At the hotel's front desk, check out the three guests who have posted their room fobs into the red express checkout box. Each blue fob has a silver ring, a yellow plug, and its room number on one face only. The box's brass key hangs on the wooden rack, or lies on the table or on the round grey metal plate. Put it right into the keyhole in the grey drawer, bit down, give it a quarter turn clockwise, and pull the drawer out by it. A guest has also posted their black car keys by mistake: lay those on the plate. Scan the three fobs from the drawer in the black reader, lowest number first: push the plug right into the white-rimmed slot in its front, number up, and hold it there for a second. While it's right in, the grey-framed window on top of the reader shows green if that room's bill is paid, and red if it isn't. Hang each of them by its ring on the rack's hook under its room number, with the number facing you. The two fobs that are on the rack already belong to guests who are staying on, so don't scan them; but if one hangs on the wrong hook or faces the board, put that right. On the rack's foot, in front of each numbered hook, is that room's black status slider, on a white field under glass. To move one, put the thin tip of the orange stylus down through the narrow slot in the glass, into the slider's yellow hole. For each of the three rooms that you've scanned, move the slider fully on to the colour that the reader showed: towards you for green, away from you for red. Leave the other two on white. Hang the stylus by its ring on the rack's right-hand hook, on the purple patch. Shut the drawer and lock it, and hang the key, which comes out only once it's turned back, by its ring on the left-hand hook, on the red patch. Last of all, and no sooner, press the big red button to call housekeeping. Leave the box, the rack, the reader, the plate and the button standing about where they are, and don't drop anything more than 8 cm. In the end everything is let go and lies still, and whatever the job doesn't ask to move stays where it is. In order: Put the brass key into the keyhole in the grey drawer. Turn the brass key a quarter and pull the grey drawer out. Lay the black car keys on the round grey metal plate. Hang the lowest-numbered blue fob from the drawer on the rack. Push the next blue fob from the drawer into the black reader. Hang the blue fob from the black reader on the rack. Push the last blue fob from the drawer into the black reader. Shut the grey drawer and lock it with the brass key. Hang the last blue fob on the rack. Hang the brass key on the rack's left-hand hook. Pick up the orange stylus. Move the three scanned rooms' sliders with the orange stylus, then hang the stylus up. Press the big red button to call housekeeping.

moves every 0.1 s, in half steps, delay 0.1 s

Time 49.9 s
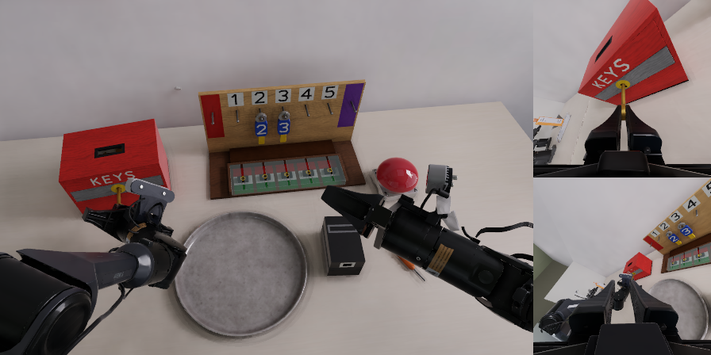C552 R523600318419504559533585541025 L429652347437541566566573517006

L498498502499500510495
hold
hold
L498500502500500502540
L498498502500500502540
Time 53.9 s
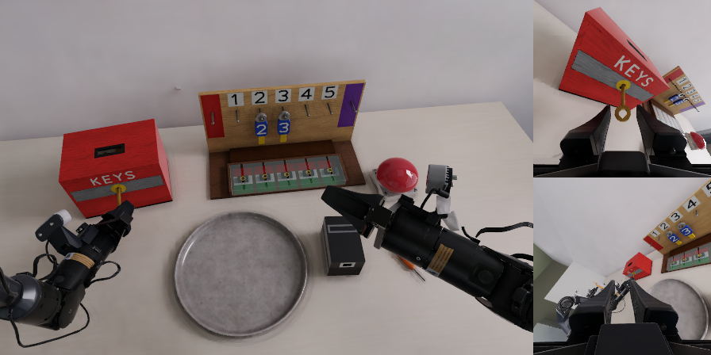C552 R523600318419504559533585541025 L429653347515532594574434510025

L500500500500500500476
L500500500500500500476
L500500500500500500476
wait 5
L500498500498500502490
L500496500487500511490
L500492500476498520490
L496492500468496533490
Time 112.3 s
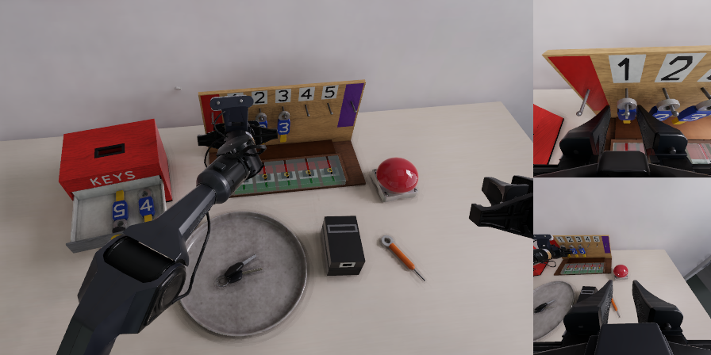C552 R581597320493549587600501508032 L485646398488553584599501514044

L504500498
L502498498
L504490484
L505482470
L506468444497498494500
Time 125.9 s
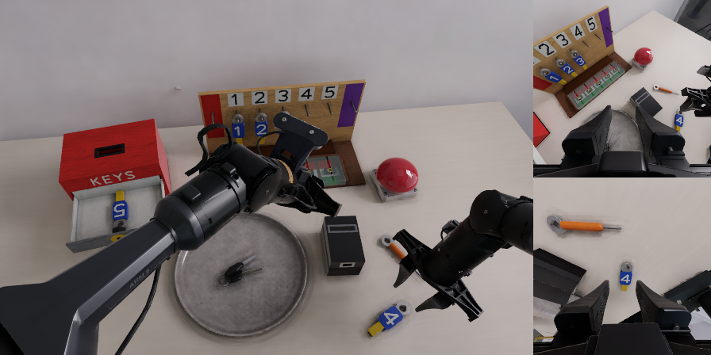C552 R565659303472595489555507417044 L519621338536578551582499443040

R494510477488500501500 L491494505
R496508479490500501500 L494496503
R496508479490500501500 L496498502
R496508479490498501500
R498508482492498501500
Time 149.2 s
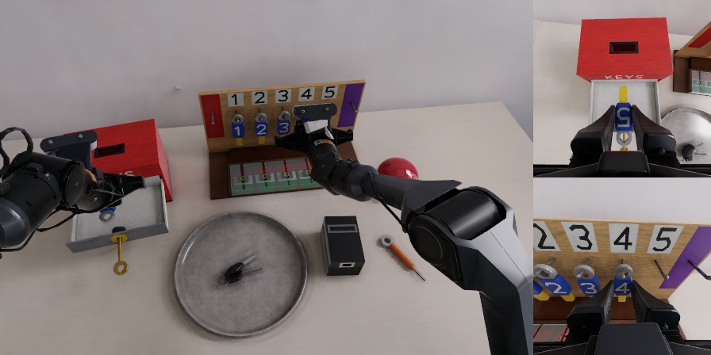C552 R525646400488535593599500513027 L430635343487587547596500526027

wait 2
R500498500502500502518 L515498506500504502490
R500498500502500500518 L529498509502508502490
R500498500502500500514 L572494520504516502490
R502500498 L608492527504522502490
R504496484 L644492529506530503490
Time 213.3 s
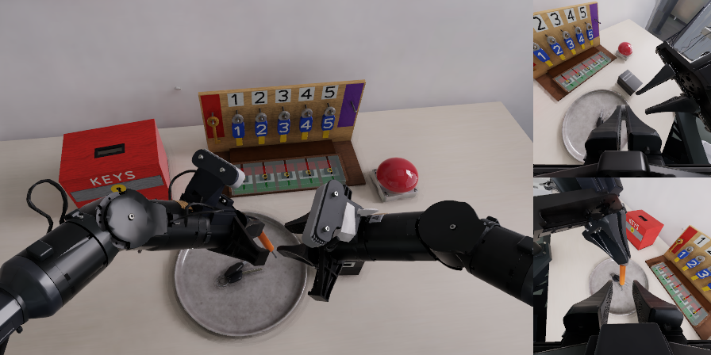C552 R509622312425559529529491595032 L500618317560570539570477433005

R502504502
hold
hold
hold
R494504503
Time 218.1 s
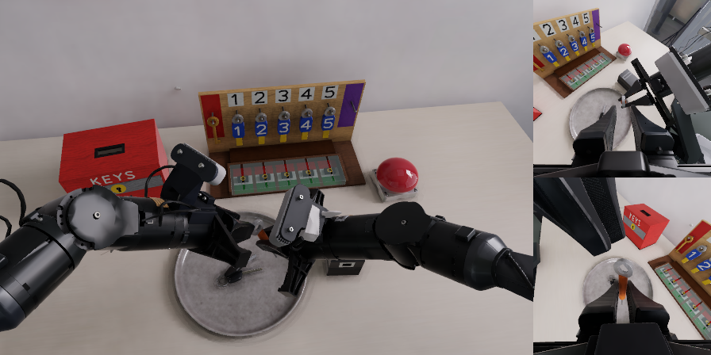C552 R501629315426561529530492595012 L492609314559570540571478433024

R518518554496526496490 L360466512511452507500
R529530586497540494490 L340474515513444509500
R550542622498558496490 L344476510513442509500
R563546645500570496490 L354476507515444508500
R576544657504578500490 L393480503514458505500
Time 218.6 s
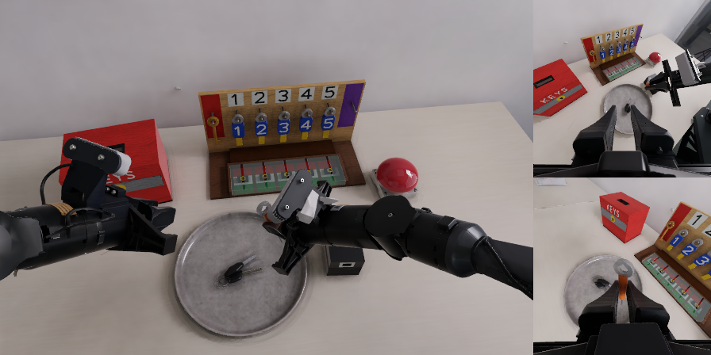C552 R506636332438563546555492583012 L462603315537569563591487461024

R584536662508582505490 L427486502512470503500
R592528658515584512490 L461492504508484503500
R598522657520582516490 L479494504506490501500
R601512649532578521490 L487496505504494500500
R604504644538576522490 L489496505504494498500
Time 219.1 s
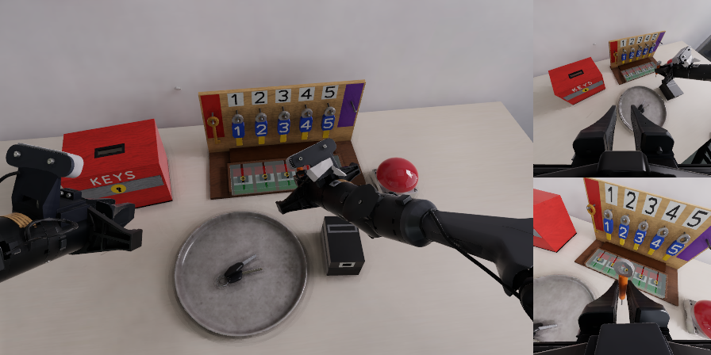C552 R523644364472556578592493539012 L454601315528567568595490470024

R594498620540564522490 L489496505504494500500
R582496599538552522490 L492496503504496500500
R559500567529532515490 L494496503
R540508542519518508490 L496496502
R524508525512508503490
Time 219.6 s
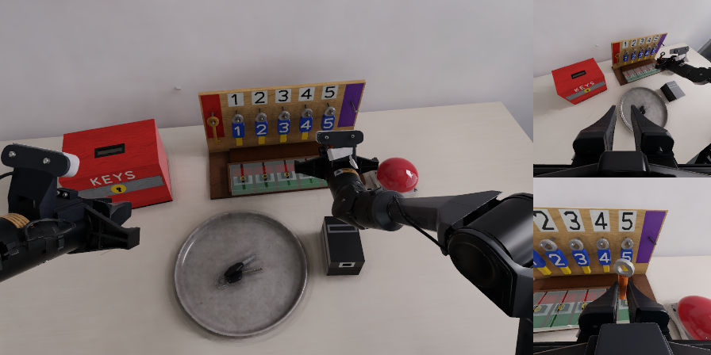C552 R537647383496536593600501504012 L453601316527566570596491472024

R514506516508502499490
R509500509
R507494507
R506492505
R506492505
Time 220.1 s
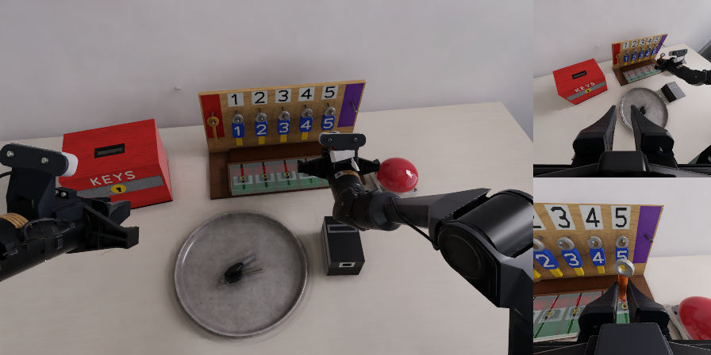C552 R538649384496535594600501503012 L453601316527566570596491472024

R508492505
R508494505
R506494505
R504498502
hold
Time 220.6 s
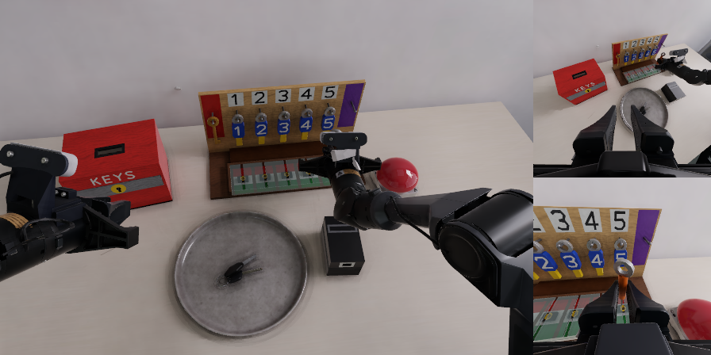C552 R539648385497533594600501503012 L453601316527566570596491472024

hold
hold
R502506502494500501490
R504512502490500503490
R504518502490500503490
R502522500490500503490
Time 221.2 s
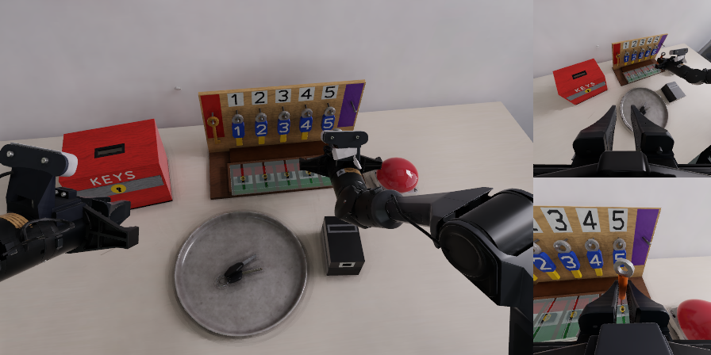C552 R540649385497535594600502503012 L453601316527566570596491472024

R500516500494500501490
R498512500
R498508498
R498504498
R498504498
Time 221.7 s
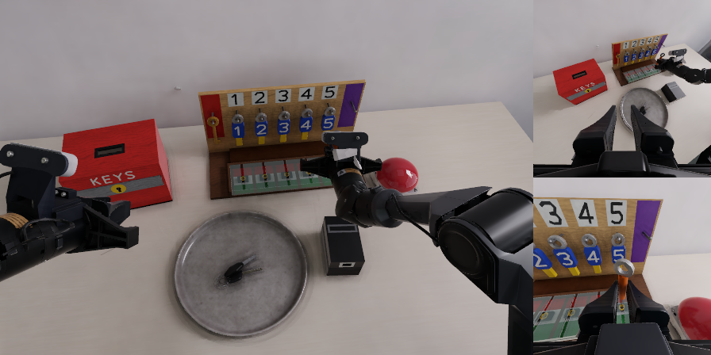C552 R540650385497536593600502503012 L453601316527566570596491472024

R498504498
R498504498
hold
hold
hold
hold
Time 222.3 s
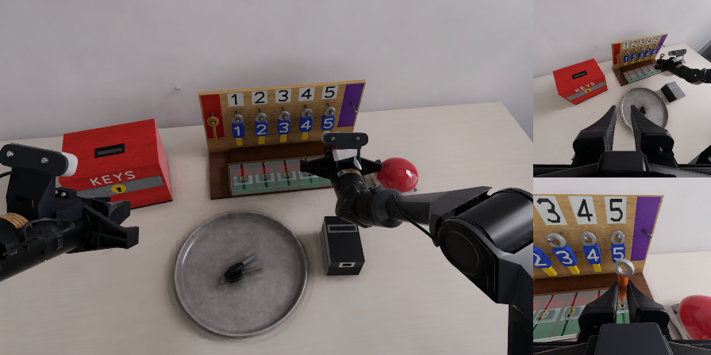C552 R540651385497538593600502502012 L453601316527566570596491472024

hold
R500500500
R500502500
R498504500
R498506500
R500510500
R500512502
R500514502
R500514502
R500512502
R500514502
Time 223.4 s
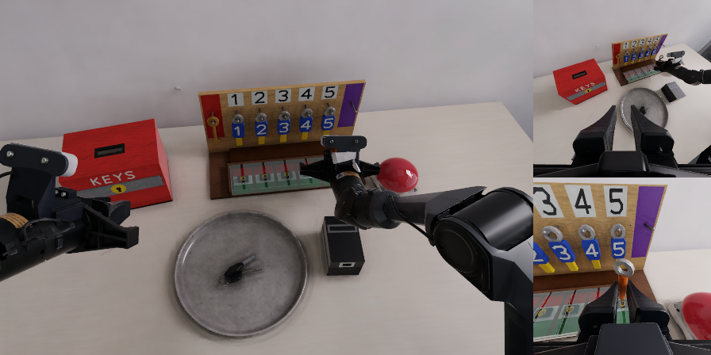C552 R540654385497539592600503503012 L453601316527566570596491472024

R500508502
R500504502
R499504508
R499504514
R500504516
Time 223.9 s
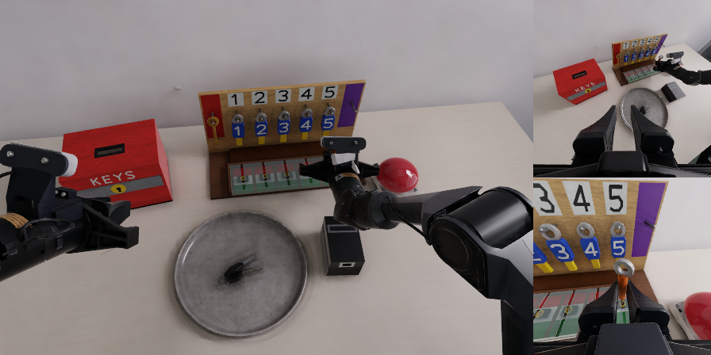C552 R540655386497538593600503502012 L453601316527566570596491472024

R500504518
R500504518
R500504518
R501504514
R501504514
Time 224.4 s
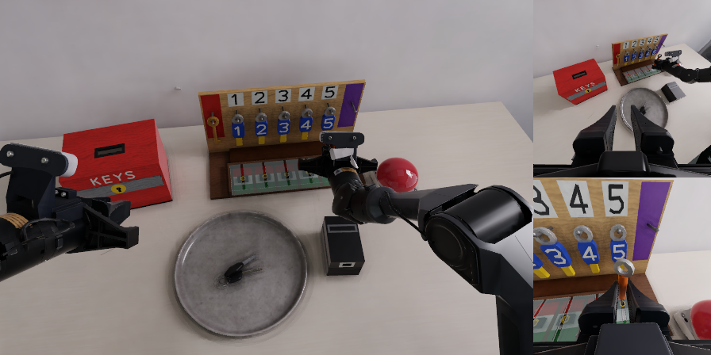C552 R539655390496537593600503503012 L453601316527566570596491472024

R500504516
R501504514
R501506512
R501506510
R501504506
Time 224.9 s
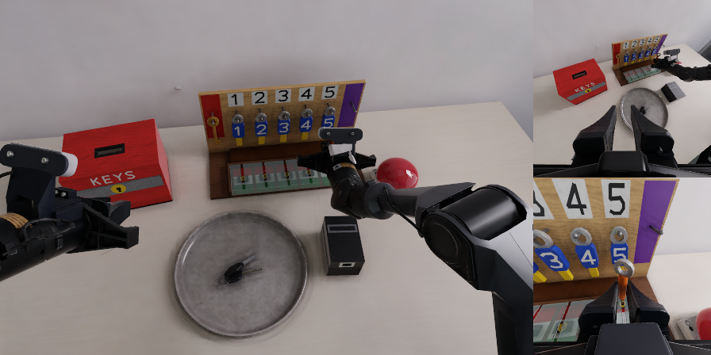C552 R539655392496537593600503503012 L453601316527566570596491472024

R500500500
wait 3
R500500500
R500496498
R500488498
R500480498
R500470496
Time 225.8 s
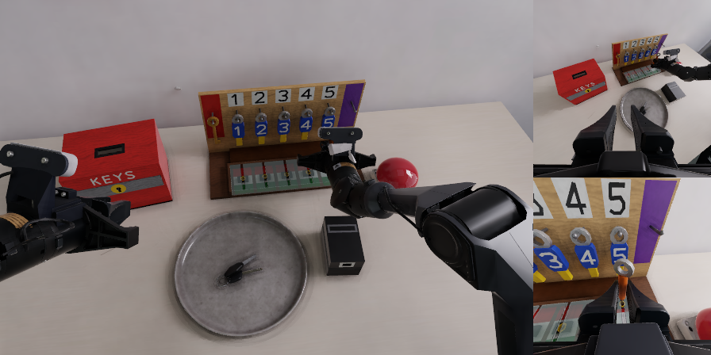C552 R539655392497538592600502503012 L453601316527566570596491472024

R500458498
R500452498
R500450500
R496454498504496500490
R493456493504492500490
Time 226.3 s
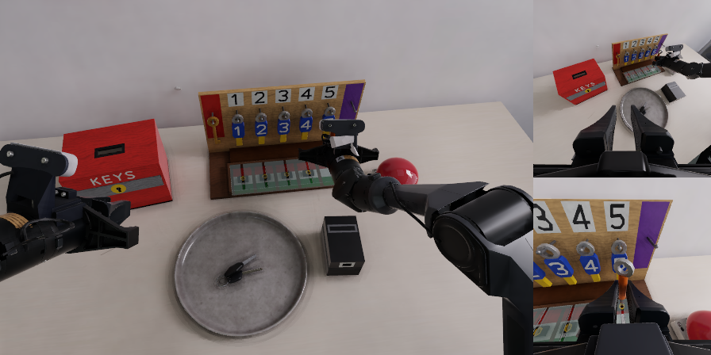C552 R539648392496539592600502503012 L453601316527566570596491472024

R483462486506482501490
R474470477506472499490
R460478476506462499490
R452482477508454499490
R448488474504452500490
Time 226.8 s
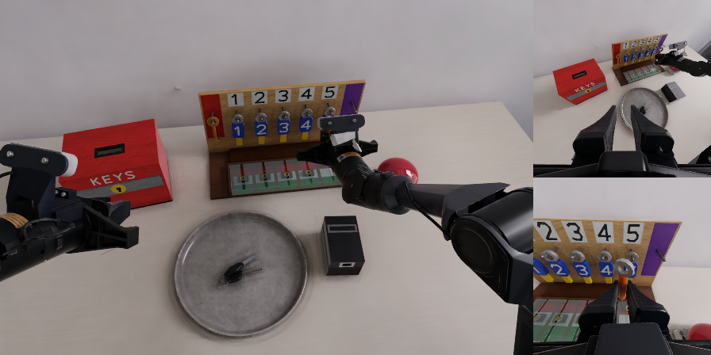C552 R533643389478535591597501523012 L453601316527566570596491472024

R449494471502452500490
R457504469498458498490
R467512468494462497490
R484518478494474497490
R499524486496484498490
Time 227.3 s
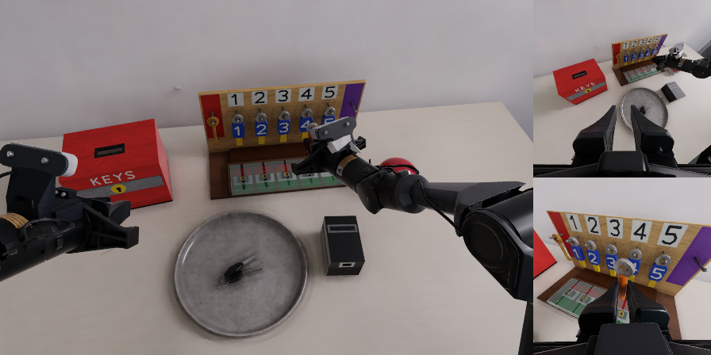C552 R525645384453537581587500550012 L453601316527566570596491472024

R507522493498494500490
R506520497
R504514496
R502508498
R500506496
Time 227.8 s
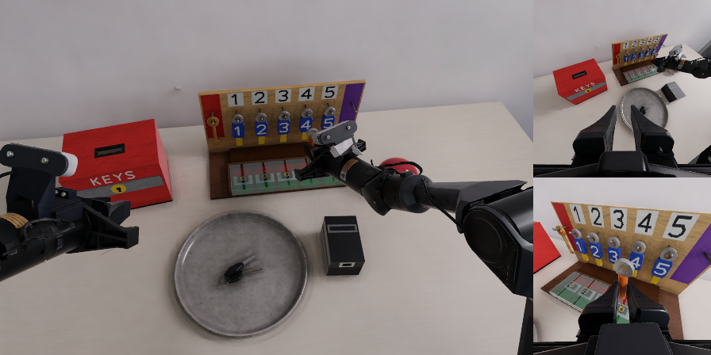C552 R526647384452538579586500551012 L453601316527566570596491472024

R500504496
R500504496
R500504496
R500504498
hold
hold
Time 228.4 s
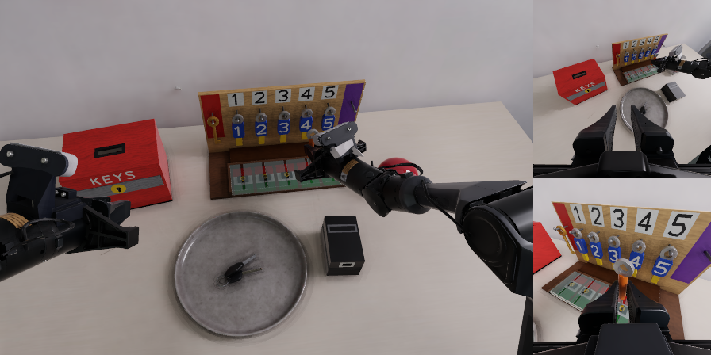C552 R526648383452537579586501552012 L453601316527566570596491472024

hold
hold
R500504498502498500490
R502508496506496503490
R502512496506496501490
R502514498
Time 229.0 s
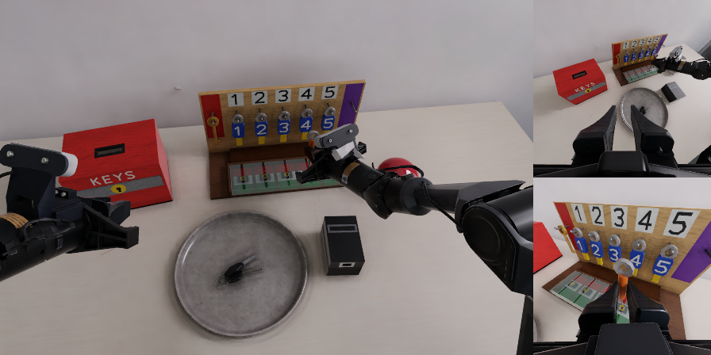C552 R526649383450535579585501553012 L453601316527566570596491472024

R500508500
hold
hold
hold
hold
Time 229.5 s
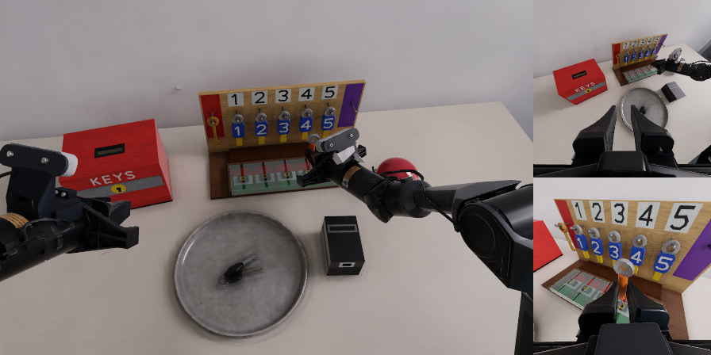C552 R526650383450535579585501553012 L453601316527566570596491472024

R500500500
R500504500
R500506500
R500508500
R502510500
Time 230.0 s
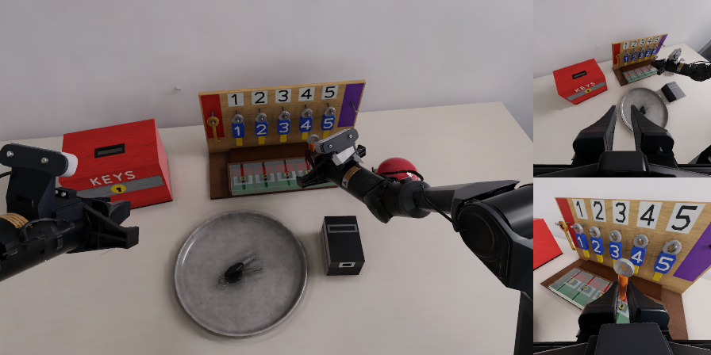C552 R526651383450535579584500554012 L453601316527566570596491472024

R502512500
R502514502
R502516502
R502512502
R502508502
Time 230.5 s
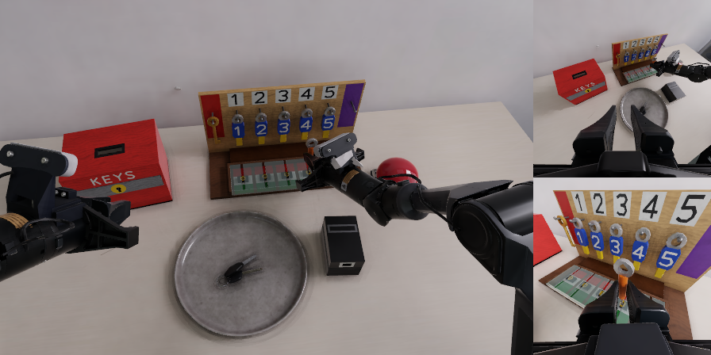C552 R526654382449535579584499554012 L453601316527566570596491472024

R502504502
R502502496
R503502490
R503500490
R503500486
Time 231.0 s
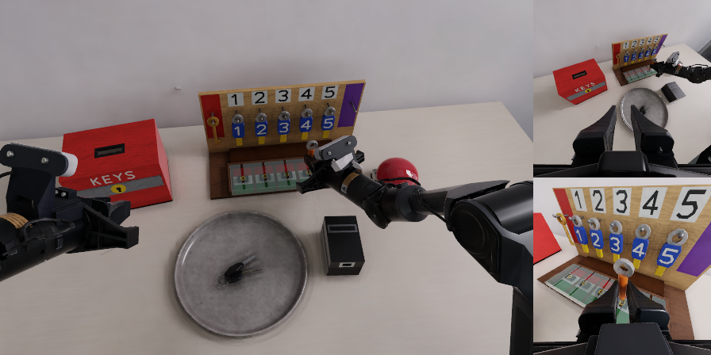C552 R526655382449534579584499554012 L453601316527566570596491472024

R502500482
R502502478
R502502480
R502502480
R502502478
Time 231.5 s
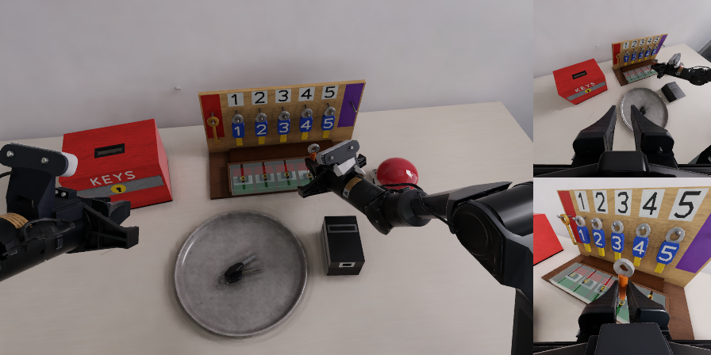C552 R527655379449533580584500554012 L453601316527566570596491472024

R502502478
R504502480
R502500484
R501500488
R501500492
